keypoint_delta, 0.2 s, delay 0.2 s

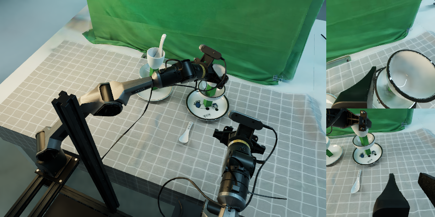R 235 656 429, 27 58 77, 93 6 -37, 45. L 201 677 715, 59 57 57, 69 0 -72, 99. Camera 875, 0 78 62, 100 0 0

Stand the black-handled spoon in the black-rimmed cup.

R500500500496500502504501499 L481474483501503495495502502
